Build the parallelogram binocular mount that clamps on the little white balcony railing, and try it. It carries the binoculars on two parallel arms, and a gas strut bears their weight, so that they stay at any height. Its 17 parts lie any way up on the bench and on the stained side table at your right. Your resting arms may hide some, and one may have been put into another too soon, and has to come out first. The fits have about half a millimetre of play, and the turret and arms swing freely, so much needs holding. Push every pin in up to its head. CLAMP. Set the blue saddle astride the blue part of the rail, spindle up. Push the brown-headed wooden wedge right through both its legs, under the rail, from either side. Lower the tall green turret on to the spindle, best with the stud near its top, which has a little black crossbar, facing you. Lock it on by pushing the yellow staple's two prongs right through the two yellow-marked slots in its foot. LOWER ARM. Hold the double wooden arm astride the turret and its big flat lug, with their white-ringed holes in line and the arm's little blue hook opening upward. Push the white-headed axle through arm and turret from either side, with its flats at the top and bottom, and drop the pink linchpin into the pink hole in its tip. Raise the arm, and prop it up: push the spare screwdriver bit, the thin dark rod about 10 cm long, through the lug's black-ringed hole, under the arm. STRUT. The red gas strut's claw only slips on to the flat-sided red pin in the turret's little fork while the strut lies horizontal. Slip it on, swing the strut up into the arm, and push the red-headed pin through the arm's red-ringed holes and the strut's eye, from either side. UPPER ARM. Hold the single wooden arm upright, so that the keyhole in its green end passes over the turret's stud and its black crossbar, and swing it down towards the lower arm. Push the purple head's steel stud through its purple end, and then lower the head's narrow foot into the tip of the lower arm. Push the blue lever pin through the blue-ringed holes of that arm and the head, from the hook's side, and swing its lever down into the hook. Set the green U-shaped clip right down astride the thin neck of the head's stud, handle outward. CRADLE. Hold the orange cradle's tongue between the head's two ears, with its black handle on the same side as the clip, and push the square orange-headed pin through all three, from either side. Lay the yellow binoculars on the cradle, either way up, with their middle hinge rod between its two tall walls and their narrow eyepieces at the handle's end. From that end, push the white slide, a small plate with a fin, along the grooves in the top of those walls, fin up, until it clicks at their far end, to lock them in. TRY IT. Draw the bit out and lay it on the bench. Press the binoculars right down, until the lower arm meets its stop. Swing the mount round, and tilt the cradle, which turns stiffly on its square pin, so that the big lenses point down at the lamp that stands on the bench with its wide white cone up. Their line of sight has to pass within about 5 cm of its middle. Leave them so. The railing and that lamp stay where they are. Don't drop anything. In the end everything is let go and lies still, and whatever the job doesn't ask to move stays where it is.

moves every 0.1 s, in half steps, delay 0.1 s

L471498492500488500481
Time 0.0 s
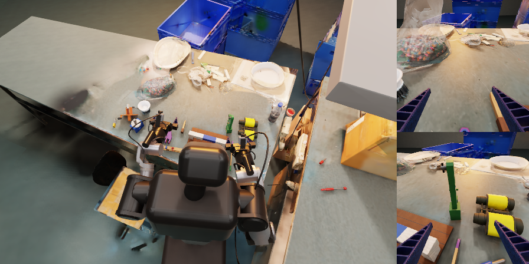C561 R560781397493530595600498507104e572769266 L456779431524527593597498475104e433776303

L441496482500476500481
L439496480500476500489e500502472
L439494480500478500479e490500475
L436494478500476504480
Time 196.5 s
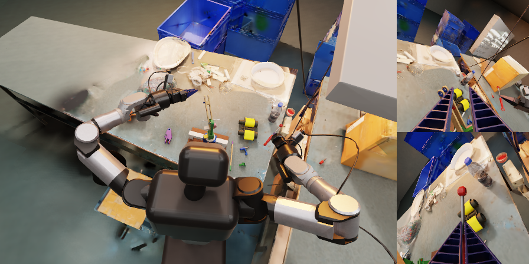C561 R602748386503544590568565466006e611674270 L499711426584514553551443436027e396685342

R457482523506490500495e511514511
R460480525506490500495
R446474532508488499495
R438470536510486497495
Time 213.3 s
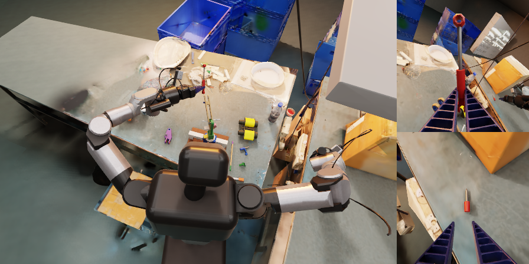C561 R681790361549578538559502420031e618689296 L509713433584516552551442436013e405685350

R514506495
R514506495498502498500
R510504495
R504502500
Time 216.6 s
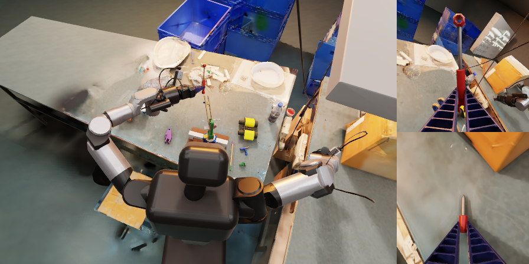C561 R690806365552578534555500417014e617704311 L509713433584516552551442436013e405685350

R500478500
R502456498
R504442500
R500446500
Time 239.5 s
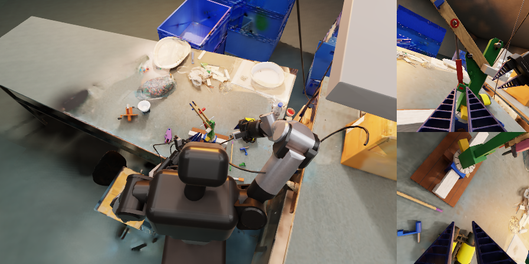C561 R556772397456584532467452581031e580660330 L506770396562478576563455436018e416771295

R543546477472508476500
R542548475472510476500
R539544479476508475500
R533536484479506479500e495524520
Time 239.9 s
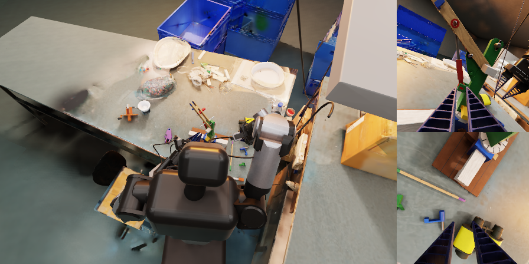C561 R564781392473595516467476591031e565662338 L506770396562478576563455436018e416771295

R522528493485504487500
R508514499494500494500
R510514495494500494500
R510516495491502493500
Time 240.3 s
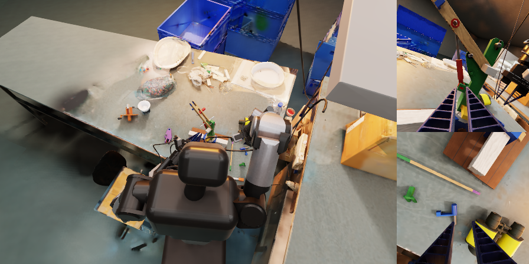C561 R569786389482598507468488594031e564665341 L506770396562478576563455436018e416771295

R510516493491502493500
R506512498494502494500
R506512498494502494500
R506512498494500494500
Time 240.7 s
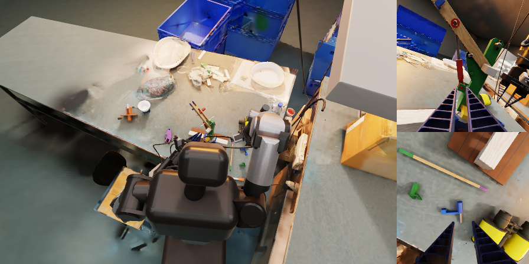C561 R571789388487599501470495595031e565668343 L506770396562478576563455436018e416771295

R506512496494500494500
R504510498
R500506500
hold
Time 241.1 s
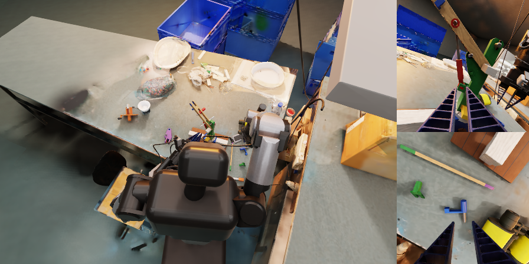C561 R572791387490600498470499596031e565669344 L506770396562478576563455436018e416771295

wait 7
R498500504
R498500504500496498500
hold
hold
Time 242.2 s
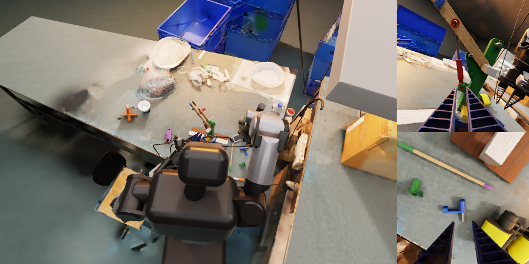C561 R572791388491600498468499595031e565670344 L506770396562478576563455436018e416771295

hold
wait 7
R500500500500502498500
R498500498
hold
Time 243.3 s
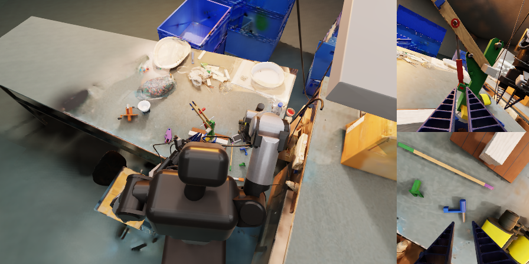C561 R572791387492600497469500595031e565670344 L506770396562478576563455436018e416771295

hold
hold
hold
hold
R498526500
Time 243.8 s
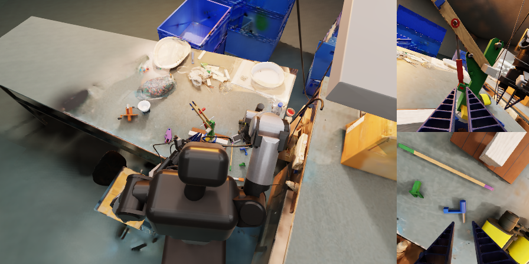C561 R572791387492600497469500595031e565670344 L506770396562478576563455436018e416771295

R498546500
R500550496
R498536500
R498530500
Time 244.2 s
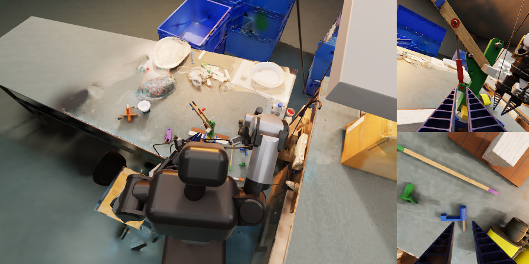C561 R571799387491600498470499595031e566674346 L506770396562478576563455436018e416771295

R500524500502500500500
R502514500
R500506498
hold
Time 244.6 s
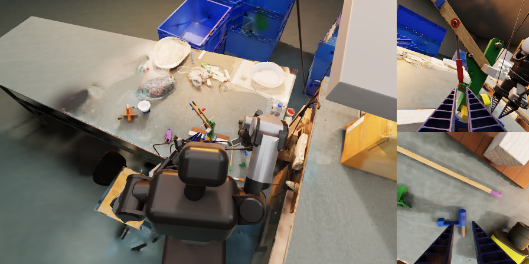C561 R571802387490600499470498595031e567676347 L506770396562478576563455436018e416771295

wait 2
R502478500
R504456500
R506444502500500496500
R506444500
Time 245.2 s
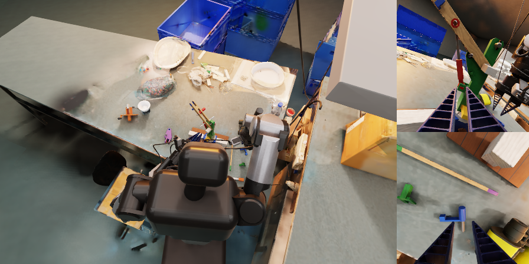C561 R571797387491600499469498595031e566673346 L506770396562478576563455436018e416771295

R502466500
R502490500
R504500496
R502500498
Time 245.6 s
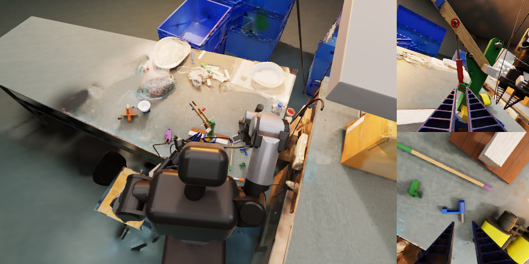C561 R572791387492600499469499595031e565669343 L506770396562478576563455436018e416771295

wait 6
R520468531512502499500
R540438560526506500500
R547422577534506500500
R545424573532506500500e504468474
R547422569532506500500e498470474
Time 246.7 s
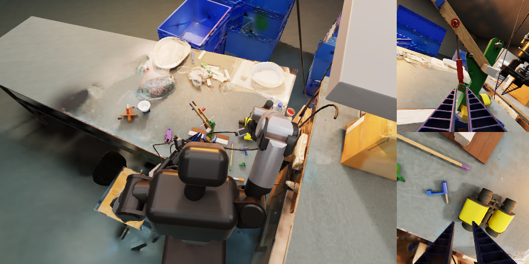C561 R579780399492598516473482595031e570664338 L506770396562478576563455436018e416771295

R556418566534508498500
R556414558532510498500
R555414550532510498500e516472465
R557412550532508498500
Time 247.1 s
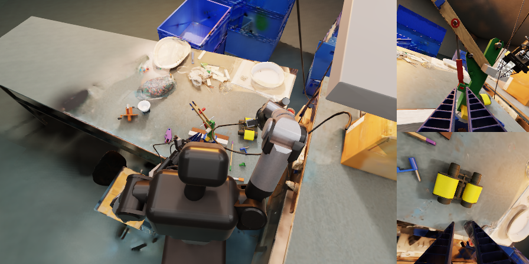C561 R590763411494592539479461590031e573658332 L506770396562478576563455436018e416771295

R561414544530510498500
R565410538530512496500
R568410528530512496500
R572410521530512496500
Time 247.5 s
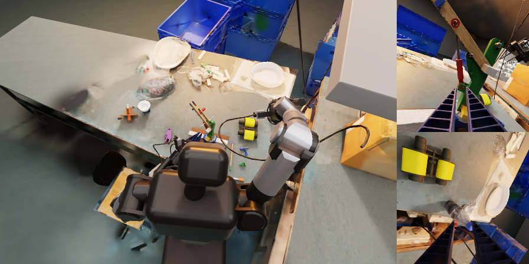C561 R604745419500582558484443581031e578654324 L506770396562478576563455436018e416771295

R569412519530512498500
R573416511530514498500
R580418501528516496500e525492456
R582422495526518496500e523494458
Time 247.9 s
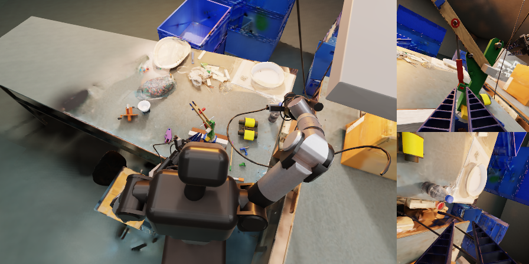C561 R619728422508567573491427568031e586652314 L506770396562478576563455436018e416771295

R584424491526518496500
R575442485522516499500
R565456482518514499500
R561462480516514499500
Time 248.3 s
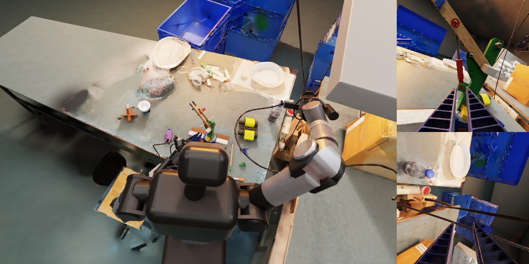C561 R636715420518554582497417556031e591653306 L506770396562478576563455436018e416771295

R535476488510510499500
R537482486508510499500
R551478479512512501500
R564474474514516501500
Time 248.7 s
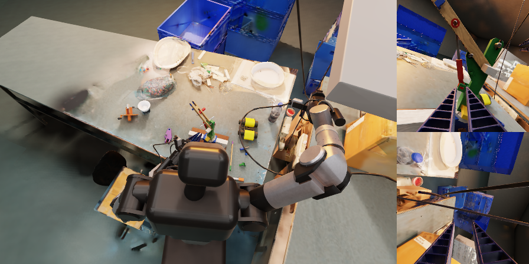C561 R645710416525548584502413549031e595654301 L506770396562478576563455436018e416771295

R539480485508510499500
R539488481506510500500
R554494470508516503500
R566498464510520503500
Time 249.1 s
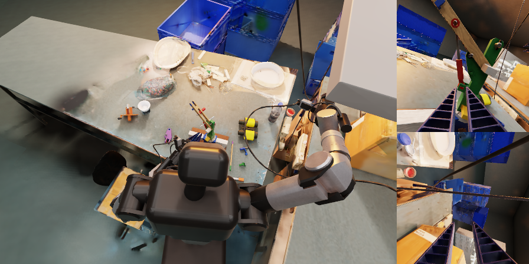C561 R655708411533543584507410543031e598656297 L506770396562478576563455436018e416771295

R539496477508512501500
R533512478504510504500
R540526469502514506500
R552536461503518508500
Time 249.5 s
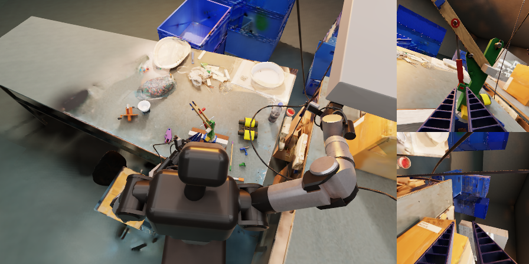C561 R665710405540540582514409538031e602658294 L506770396562478576563455436018e416771295

R531520478502512506500e519518485
R519532483498510506500e517518491
R519546479499512510500
R522560474497512510500
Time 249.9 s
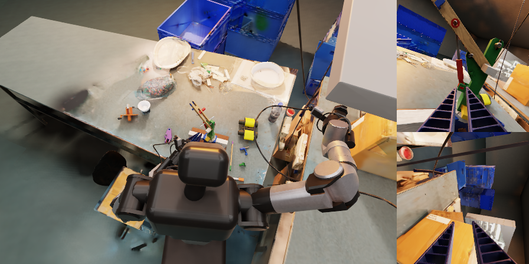C561 R672717400546543578522410536031e605662292 L506770396562478576563455436018e416771295

R513538483496508506500
R501542488495506508500
R495556490493506511500
R495572486491506511500
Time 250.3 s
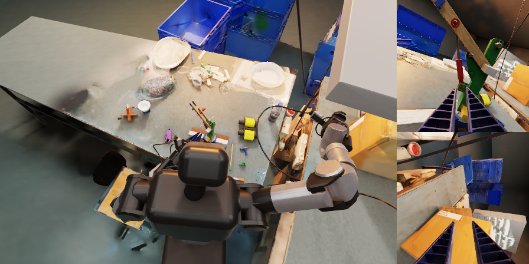C561 R674727396547548574530413538031e607664294 L506770396562478576563455436018e416771295

R497544492494504506500
R488542497492502507500
R480554499491500509500
R478568497487500511500
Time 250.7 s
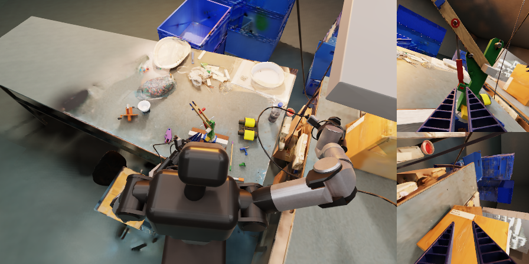C561 R673739394546555569537417541031e608666297 L506770396562478576563455436018e416771295

R484544499492500507500
R478536503492498505500e503508512
R464548504489496509500
R456560505487494511500
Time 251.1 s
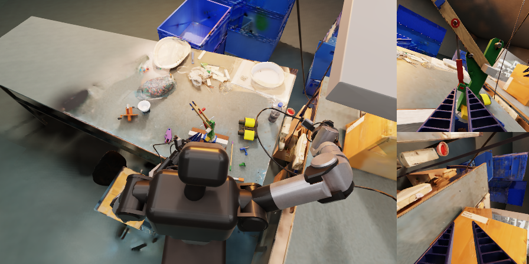C561 R668749394542563565542423547031e607667302 L506770396562478576563455436018e416771295

R472538506490496505500
R468536504490496505500
R456544507488492507500
R446552508487490509500
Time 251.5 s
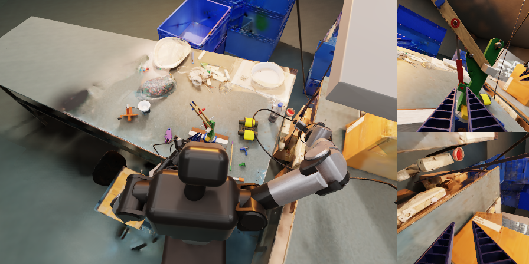C561 R661759395536570562544429554031e605667308 L506770396562478576563455436018e416771295

R468534504490494505500
R464532506490494505500
R452540507488492507500
R441544510486488507500
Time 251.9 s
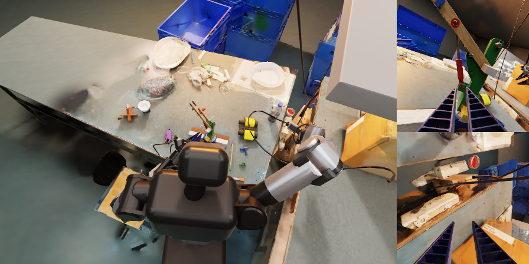C561 R653767396530576558545436562031e601667317 L506770396562478576563455436018e416771295

R464530504490492505500
R460528505490492505500e461500547
R448532503486488505500
R438536504484484505500
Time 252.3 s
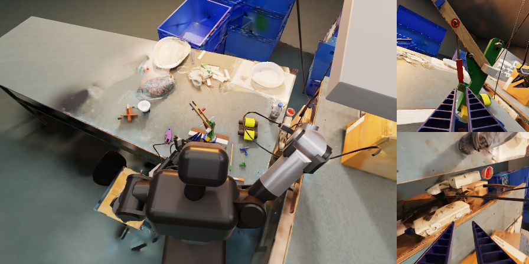C561 R643774398522582553543443570031e594667326 L506770396562478576563455436018e416771295

R464524498490490503500
R462522498490490503500
R444530502486486505500
R432536504484484505500
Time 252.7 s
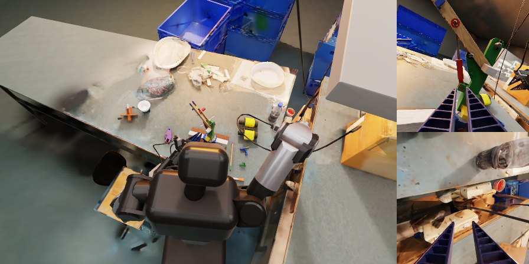C561 R633780398515587548539450578031e585668334 L506770396562478576563455436018e416771295

R462522500490490501500
R460516501490488501500
R442518498486482503500e477502514
R428522499484478503500e475502514
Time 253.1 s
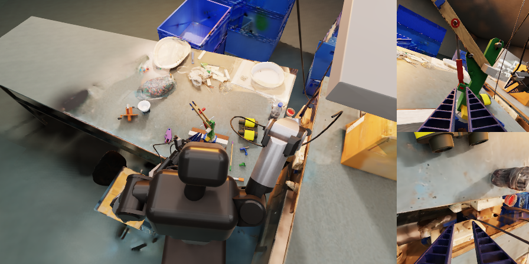C561 R622785398509591541532459585031e578670340 L506770396562478576563455436018e416771295

R456510503492488503500
R452512501492486503500
R446516496488482503500
R438518496488482503500
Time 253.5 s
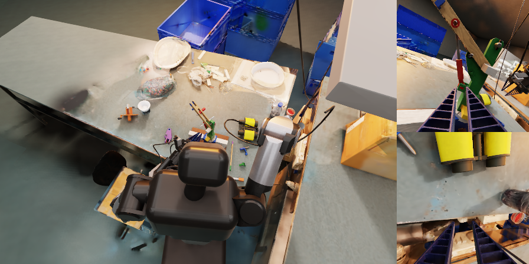C561 R611788398502594534523466591031e574671342 L506770396562478576563455436018e416771295

R460512499492488501500
R464508496492488503500e498498500
R468506494492488501500e504496496
R472500502496490500500
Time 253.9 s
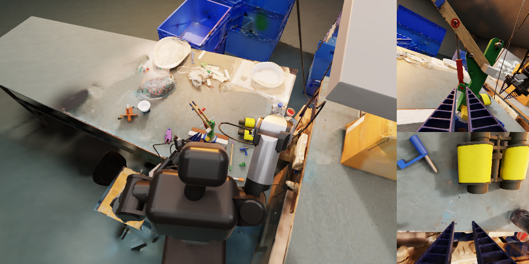C561 R603791396498596527514474595031e570672344 L506770396562478576563455436018e416771295

R474500502496490500500
R478500497496492500500
R482500499498494500500e506494496
R482500499498494500500e512494493
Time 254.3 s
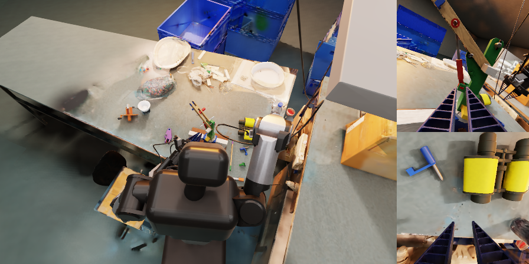C561 R599791395496597524509477597031e569671344 L506770396562478576563455436018e416771295

R482500501498494502500
R482500501498494500500
R488500501
R492498503
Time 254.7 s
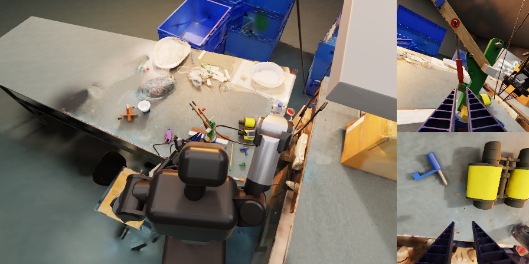C561 R596791395495597522506478597031e570671343 L506770396562478576563455436018e416771295

Re510498495
Re512498495
R496498504
R496498504
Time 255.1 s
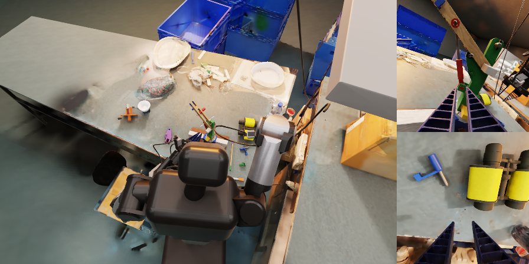C561 R595791395495597522505479598031e571671343 L506770396562478576563455436018e416771295

hold
R472504494492488501500
R443506486486476501500
R445504490488478501500
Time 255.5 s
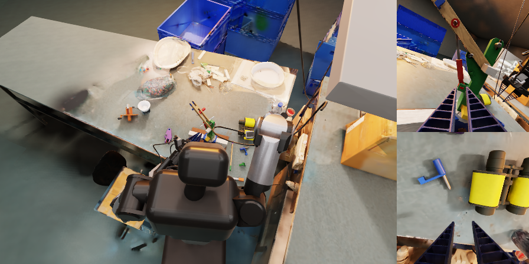C561 R591792394494598518499482598031e569670344 L506770396562478576563455436018e416771295

R453500487488480501500
R453498485488478499500
R453496489490480499500
R472498494494488500500
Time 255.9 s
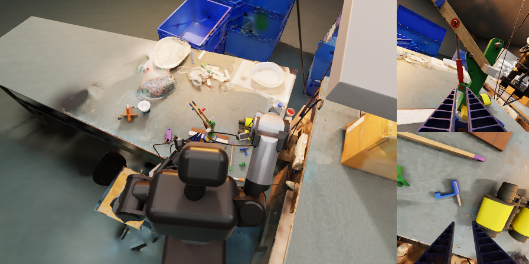C561 R582792391493599508484491598031e566670344 L506770396562478576563455436018e416771295

R478500493496490500500
R479498491494490500500
R475498492494490500500
R484498495496492500500
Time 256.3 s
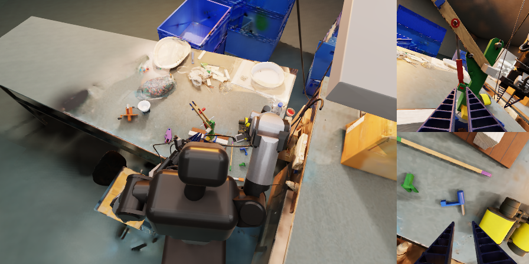C561 R577792388492600503476496597031e565670344 L506770396562478576563455436018e416771295

R484498497496492500500
R486498497496492498500
R486498497498494500500
R486500495498494500500
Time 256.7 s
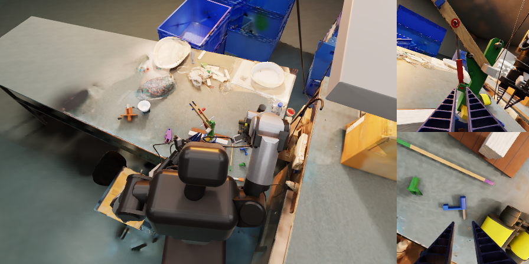C561 R574792387493600499471498596031e565669344 L506770396562478576563455436018e416771295

R492500497
R496498498
R498498500
hold
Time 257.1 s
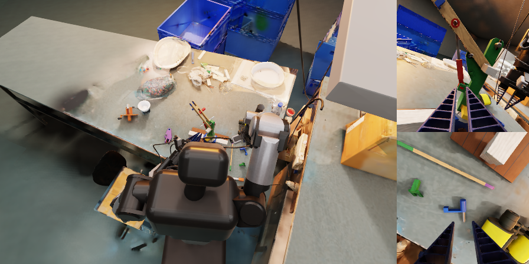C561 R572791387493600499469499595031e565669344 L506770396562478576563455436018e416771295

hold
hold
hold
hold
hold
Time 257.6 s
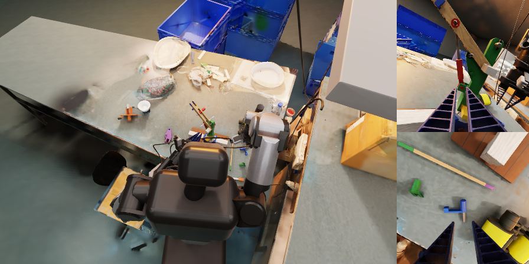C561 R572791387493600498469499595031e564669343 L506770396562478576563455436018e416771295

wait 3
R500480502e497488492
R502440502e491466479
R502430504e488460473
R502462504e493478486
R500492498
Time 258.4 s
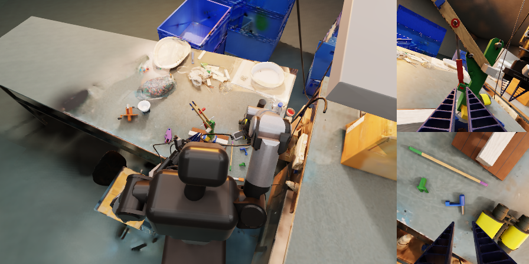C561 R572782388493600499469499595031e563664340 L506770396562478576563455436018e416771295

hold
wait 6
R502462502
R506422502
R506402506
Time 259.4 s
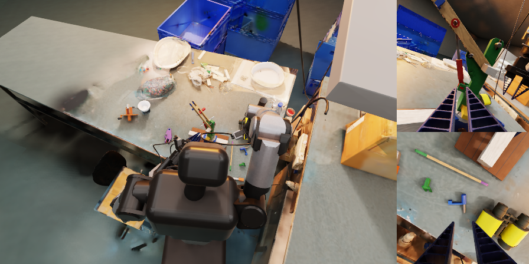C561 R572776387493600498469500595031e562661338 L506770396562478576563455436018e416771295

R508404505
R504474506e488492495
R502542506e493518520
R502564494
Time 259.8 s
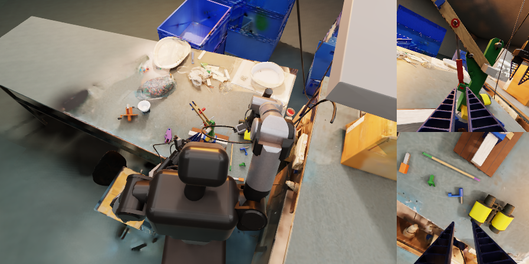C561 R573765388493600499469498595031e561656334 L506770396562478576563455436018e416771295

R498564494
R496566498
R496562494
R496536496
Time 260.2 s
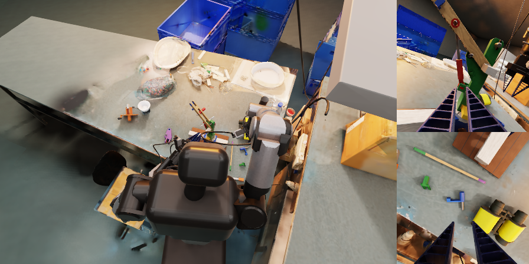C561 R573778388493600499469499595031e562662339 L506770396562478576563455436018e416771295

R498530496
R498532500
R498532498
R498524500
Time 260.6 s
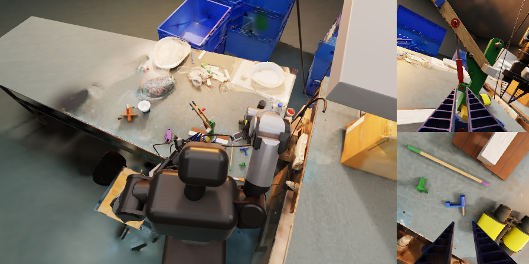C561 R572785387493600499469499595031e564665341 L506770396562478576563455436018e416771295

R498520500
R498518502
R498516500
R500516502
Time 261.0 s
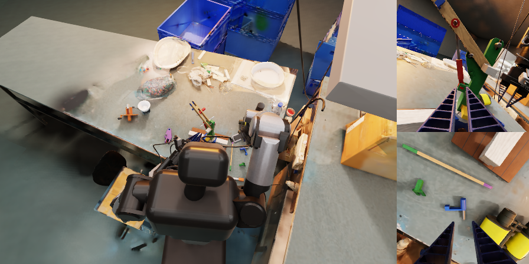C561 R572789387493600498469499595031e564668343 L506770396562478576563455436018e416771295

R500516502
R500512502
R500504502
hold
